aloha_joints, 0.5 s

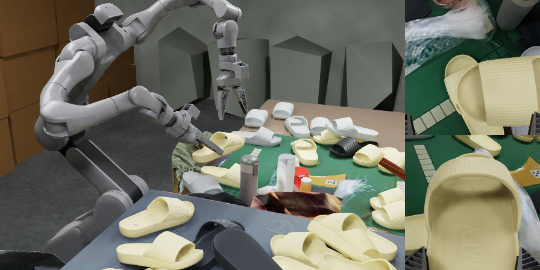R joints -38 -65 -22 -139 44 -51 20, 464 -38 187, 41 62 -66, 89 -42 16, 89. L joints -83 27 133 -91 -151 61 22, 508 104 297, 14 -8 -99, -54 -84 -1, 117. Camera 1026 -1664 879, -32 88 -34, 94 34 0
[-1.441, 0.469, 2.330, -1.596, -2.638, 1.067, 0.384, 0.97, -0.671, -1.137, -0.387, -2.425, 0.776, -0.892, 0.341, 0.74]

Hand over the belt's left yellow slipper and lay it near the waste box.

[-1.486, 0.461, 2.380, -1.702, -2.760, 0.926, 0.495, 0.98, -0.557, -0.993, -0.489, -2.456, 0.756, -1.061, 0.239, 0.69]
